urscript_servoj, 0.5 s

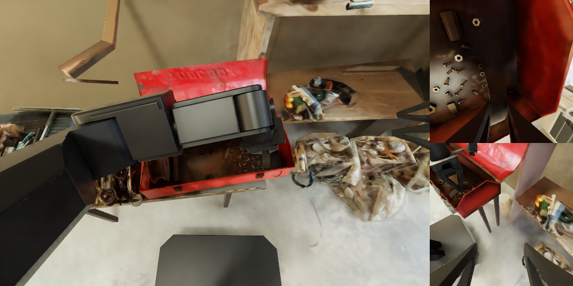R joints 6 61 -11 -94 -69 57 50, 459 -369 1041, 44 63 -64, 83 -56 0, 56. L joints 51 -2 -77 93 105 79 -37, 462 -111 911, 0 -34 -94, 1 -94 34, 20. Torso joints 20. Base. Camera 217 24 1367, 50 0 -87, 1 -100 0
servoj([0.1002, 1.0586, -0.1848, -1.6400, -1.2051, 0.9940, 0.8651]) # right
rq_move(112) # right
servoj([0.8908, -0.0400, -1.3426, 1.6288, 1.8406, 1.3784, -0.6535]) # left
rq_move(204) # left
set_torso([0.020])
set_base([0.000, 0.000, 0.0000])

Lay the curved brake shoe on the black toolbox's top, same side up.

rq_move(113) # right
servoj([0.8850, -0.0427, -1.3328, 1.6461, 1.8422, 1.3807, -0.6515]) # left
rq_move(255) # left
set_base([0.000, 0.000, 0.0002])
